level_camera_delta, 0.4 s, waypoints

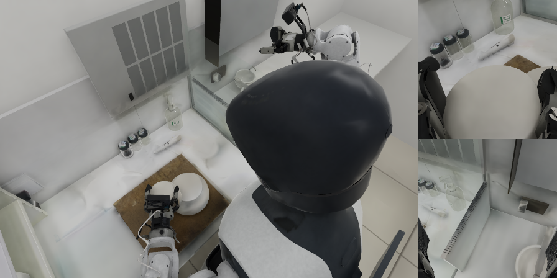R 205 465 777, -88 24 42, 43 1 90, 120. L -164 743 320, -10 2 100, 98 20 9, 86. Camera 951, 0 81 58, 100 0 0

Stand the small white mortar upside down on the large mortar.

L538495529502511501464
